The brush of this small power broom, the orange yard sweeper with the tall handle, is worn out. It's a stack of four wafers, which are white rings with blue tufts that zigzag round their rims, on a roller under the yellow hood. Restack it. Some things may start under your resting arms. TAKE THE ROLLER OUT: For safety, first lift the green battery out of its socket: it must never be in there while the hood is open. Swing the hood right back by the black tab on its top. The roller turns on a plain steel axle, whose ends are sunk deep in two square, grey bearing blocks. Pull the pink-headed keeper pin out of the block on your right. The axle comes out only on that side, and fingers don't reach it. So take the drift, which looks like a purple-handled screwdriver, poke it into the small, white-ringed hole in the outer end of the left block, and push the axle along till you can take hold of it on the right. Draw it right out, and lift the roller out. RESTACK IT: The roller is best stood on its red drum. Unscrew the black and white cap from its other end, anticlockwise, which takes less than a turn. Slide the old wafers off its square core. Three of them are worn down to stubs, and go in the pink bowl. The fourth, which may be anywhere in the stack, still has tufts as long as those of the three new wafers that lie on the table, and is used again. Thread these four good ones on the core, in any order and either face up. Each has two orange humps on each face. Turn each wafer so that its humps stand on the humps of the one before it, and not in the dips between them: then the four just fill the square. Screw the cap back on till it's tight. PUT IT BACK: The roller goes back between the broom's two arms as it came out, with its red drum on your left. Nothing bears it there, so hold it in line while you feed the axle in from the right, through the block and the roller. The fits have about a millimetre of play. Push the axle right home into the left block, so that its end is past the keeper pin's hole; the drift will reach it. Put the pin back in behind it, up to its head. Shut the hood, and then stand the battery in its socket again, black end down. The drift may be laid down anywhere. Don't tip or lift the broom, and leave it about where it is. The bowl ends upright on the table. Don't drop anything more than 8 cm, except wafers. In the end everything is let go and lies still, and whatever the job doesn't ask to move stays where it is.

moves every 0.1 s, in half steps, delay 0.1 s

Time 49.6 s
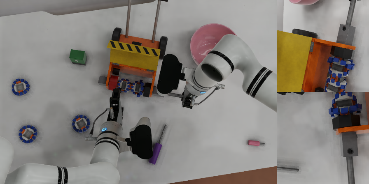C576 R533738304492600502519500598010e580642270 L485732301507570571505571429058e435646246

R506500499 L484500514508508503500e472518471
R506500499 L488500510506506501500
R504500501 L490500513506508503500
L486500514505508505500e478512474
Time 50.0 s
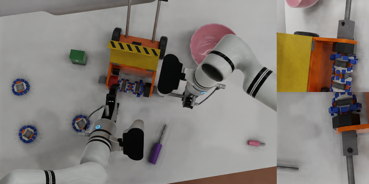C576 R534738304493600502518499598010e580642270 L483732304511567574497574433058e429648242

L488500512505508505500e475518466
L486502510506506503500
L488500512506508503500
L491500509506506503500
